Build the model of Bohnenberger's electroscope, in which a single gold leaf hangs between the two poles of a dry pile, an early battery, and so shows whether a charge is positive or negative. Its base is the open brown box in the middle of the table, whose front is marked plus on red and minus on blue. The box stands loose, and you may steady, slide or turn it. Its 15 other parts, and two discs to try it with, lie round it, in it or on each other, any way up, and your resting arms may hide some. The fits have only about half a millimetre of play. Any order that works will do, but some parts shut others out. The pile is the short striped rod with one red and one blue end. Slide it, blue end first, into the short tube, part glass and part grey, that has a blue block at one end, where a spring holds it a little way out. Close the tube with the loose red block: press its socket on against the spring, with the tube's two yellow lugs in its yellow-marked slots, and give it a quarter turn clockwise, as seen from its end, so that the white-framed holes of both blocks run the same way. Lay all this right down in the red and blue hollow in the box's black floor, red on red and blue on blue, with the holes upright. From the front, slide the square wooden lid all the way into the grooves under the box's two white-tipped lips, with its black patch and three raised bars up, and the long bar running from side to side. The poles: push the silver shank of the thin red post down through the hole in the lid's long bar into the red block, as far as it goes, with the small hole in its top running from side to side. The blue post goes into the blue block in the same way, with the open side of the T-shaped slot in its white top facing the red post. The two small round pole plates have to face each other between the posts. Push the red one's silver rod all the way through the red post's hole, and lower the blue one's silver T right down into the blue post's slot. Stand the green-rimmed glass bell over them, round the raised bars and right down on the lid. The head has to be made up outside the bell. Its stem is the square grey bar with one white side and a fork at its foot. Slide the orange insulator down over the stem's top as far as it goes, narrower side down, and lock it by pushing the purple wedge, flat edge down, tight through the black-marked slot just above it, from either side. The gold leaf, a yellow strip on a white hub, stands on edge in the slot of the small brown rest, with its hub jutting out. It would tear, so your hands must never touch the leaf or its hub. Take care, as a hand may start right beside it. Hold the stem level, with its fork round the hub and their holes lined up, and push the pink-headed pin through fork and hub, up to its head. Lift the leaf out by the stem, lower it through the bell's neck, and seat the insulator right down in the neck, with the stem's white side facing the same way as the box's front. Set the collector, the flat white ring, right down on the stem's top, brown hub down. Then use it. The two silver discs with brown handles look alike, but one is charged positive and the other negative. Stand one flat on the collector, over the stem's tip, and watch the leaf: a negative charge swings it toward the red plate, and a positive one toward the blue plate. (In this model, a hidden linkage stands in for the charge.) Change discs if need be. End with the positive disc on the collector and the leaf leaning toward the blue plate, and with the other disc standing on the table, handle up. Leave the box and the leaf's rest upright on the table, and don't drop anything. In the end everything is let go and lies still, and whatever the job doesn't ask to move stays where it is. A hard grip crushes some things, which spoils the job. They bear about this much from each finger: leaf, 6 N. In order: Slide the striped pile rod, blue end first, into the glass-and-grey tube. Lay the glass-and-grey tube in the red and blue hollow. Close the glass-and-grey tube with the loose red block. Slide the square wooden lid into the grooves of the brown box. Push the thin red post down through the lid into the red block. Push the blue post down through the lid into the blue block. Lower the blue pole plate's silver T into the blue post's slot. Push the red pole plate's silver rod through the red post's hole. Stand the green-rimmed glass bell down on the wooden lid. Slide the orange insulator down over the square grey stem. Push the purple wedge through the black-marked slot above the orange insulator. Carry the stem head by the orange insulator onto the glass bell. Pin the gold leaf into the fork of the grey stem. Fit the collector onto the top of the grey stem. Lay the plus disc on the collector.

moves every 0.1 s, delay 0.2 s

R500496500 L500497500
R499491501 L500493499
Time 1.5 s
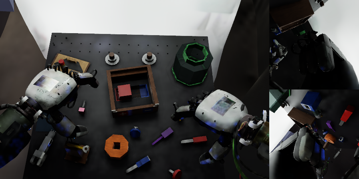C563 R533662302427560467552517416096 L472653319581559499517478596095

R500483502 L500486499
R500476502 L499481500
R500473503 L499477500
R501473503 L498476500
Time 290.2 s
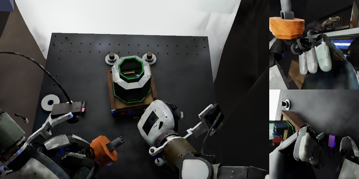C563 R522673309500600499559499420037 L478642284539586531549509413024

R500501500500500500489
R501502500500500500489
R501502500500500500487
R500502500500500500492
R500503500500500500494
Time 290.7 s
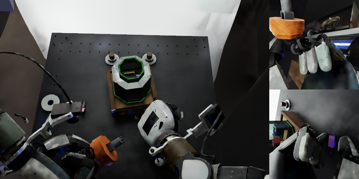C563 R522673309500600499559499419027 L478642284539586531549509413024

R500503500
R500504499
R500505499
R501505499
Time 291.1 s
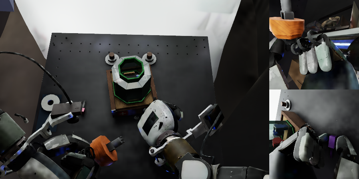C563 R522673309500600500559500420021 L478642284539586531549509413024

R500500500500500500500
hold
R500500499
R500499499
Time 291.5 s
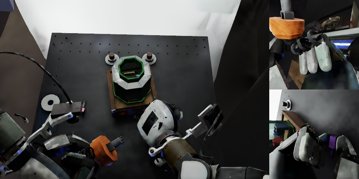C563 R522673310500600501560501420020 L478642284539586531549509413024

hold
R500499499500500500493
R500501499500500500493
R500501499500500500495
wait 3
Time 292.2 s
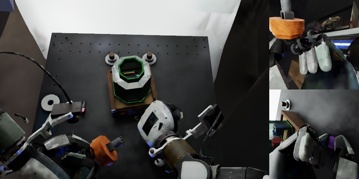C563 R522674309500600500560500420014 L478642284539586531549509413024

hold
R500505500500500500488
R500506500500500500488
R500505499499500500492
R501505499499500500492
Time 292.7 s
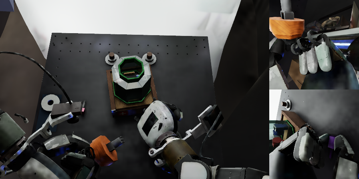C563 R522674310500600501560501420013 L478642284539586531549509413024

R501505499499500500492
R501505498
R501505498
R501504498
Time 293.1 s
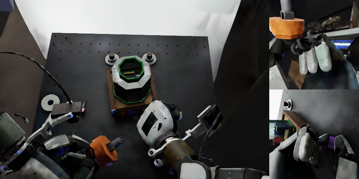C563 R521674310500600503560502420013 L478642284539586531549509413024

R501503498
R500500500500500500492
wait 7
R501497498
R502493497
R503487495
R503480494500501501492
R499477493498505504492
R496477493496509507492
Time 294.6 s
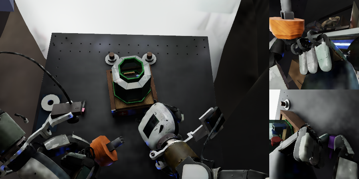C563 R522673307500600500559499420013 L478642284539586531549509413024

R494479492494512509492
R493480491493514510492
R493481490493514510492
R492481490493514509492
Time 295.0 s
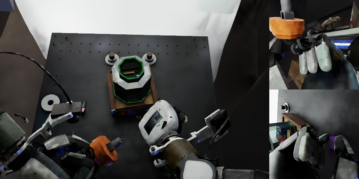C563 R521667303491599491549497413013 L478642284539586531549509413024

R493481490492514509492
R492481490491514509492
R492481490491514508492
R493481490491514508492
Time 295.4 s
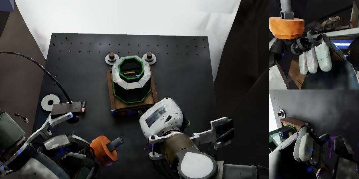C563 R518663298476595481531490406013 L478642284539586531549509413024

R492481490490514507492
R492482489490513507492
R492482490490513506492
R493483491489513506492
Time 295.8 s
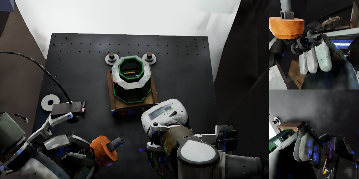C563 R515657292461588473514477404013 L478642284539586531549509413024

R493483492488513505492
R493484492488513505492
R493484492487513504492
R493485492487513504492
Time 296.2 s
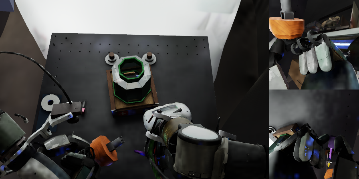C563 R512652286449579466500460408013 L478642284539586531549509413024

R494485493487512503492
R494485492486511502492
R494486492485511502492
R494487493485511502492
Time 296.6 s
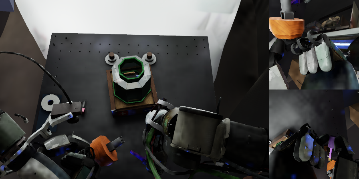C563 R509648282438568461487442420013 L478642284539586531549509413024

R495487494485511501492
R495487494485511500492
R495488493485510500492
R495489493484510500492
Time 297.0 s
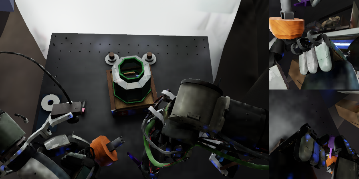C563 R506643277430556456478425438013 L478642284539586531549509413024

R495489493484509500492
R496490494484509499492
R494493497488506499492
R494496500493504499492
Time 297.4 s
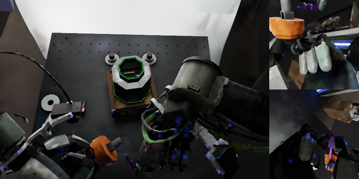C563 R503639274423545455473413460013 L478642284539586531549509413024

R493497500495502499492
R496498499497501500492
R496500501
R496500503
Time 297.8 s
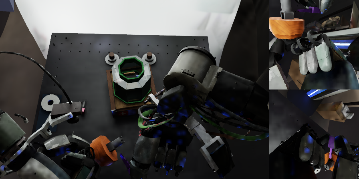C563 R500637273420540455471409472013 L478642284539586531549509413024

R496500503
R497500502
R500500501
hold
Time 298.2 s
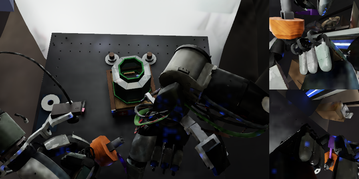C563 R499638274420540455471409472013 L478642284539586531549509413024

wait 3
R499500501501500502492
R497502501502499504492
R496503502503499505492
R497504501503499505492
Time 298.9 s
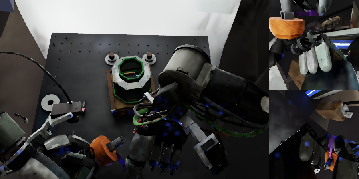C563 R498638274419539455472408471013 L478642284539586531549509413024

R499502500502500503492
hold
hold
hold
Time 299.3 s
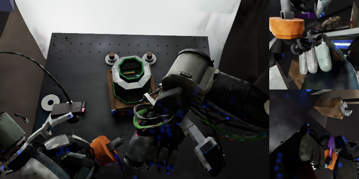C563 R497639274418536455477408468013 L478642284539586531549509413024

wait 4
R499501500
R498501501
R498502501500500501492
R498502500
R497501502
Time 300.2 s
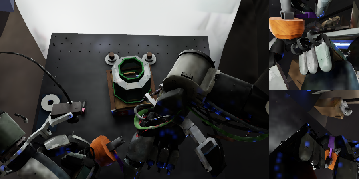C563 R497639275418536456477408468012 L478642284539586531549509413024

R497499504
R496499505
R496499505
R496499505
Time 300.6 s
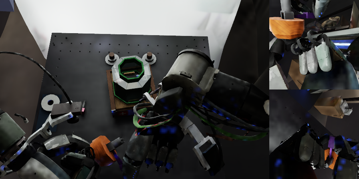C563 R497639276418535456478408468012 L478642284539586531549509413024

R496499505
R497499503
R498499502
hold
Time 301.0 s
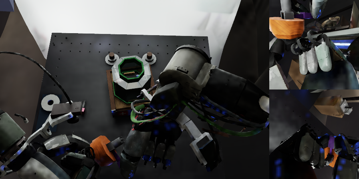C563 R495639277417535456478408468012 L478642284539586531549509413024

hold
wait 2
R498500502
R497499504
R496499506
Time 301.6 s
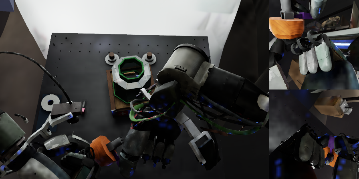C563 R495639277418535456478408468012 L478642284539586531549509413024

R495499507
R495499507
R494498508
R494498508
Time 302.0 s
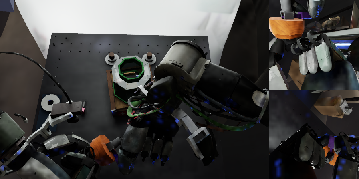C563 R494639279418535455477408469012 L478642284539586532549510414024

R494498508
R496499506
R497499504
R498499503
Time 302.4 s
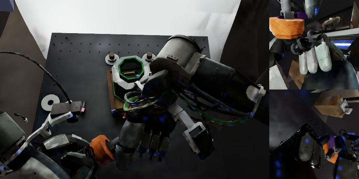C563 R493638281418536454477408469012 L478642285539586532550510414024

R498499503
R498499503
R498499503
R498500503
R498500503
R499500502
R499500502
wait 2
R499499502
R498499503
R498499503501501500514
R499499502
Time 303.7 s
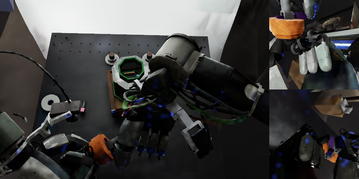C563 R493638281418535455477408469012 L477642285539586532550510414024

R499499501501500500496
R501500498499499500493
R504502494497498499500 L499501506
R504502495 L499501506
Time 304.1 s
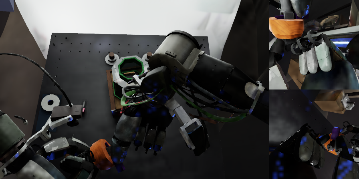C563 R491638284417535458478408466013 L478642282540587530547508412024

R500500500500500500500 L499500504
R500500500 L499500503
L499500502
hold
